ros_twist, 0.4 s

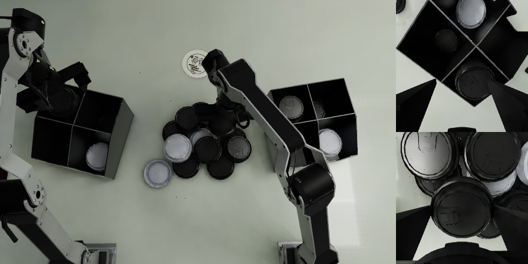R 370 -79 77, -12 5 -99, -4 100 5, 82. L 404 315 187, -1 0 -100, -48 88 1, 87. Camera 151 -2 856, 23 -1 -97, -2 -100 1

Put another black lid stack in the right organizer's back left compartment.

right_twist: {linear: {x: 0.009, y: -0.100, z: 0.175}, angular: {x: -0.08, y: -0.06, z: -0.55}}
right_gripper: {position: 0.071}
left_twist: {linear: {x: -0.018, y: -0.280, z: -0.020}, angular: {x: 0.00, y: 0.00, z: -0.44}}
left_gripper: {position: 0.088}
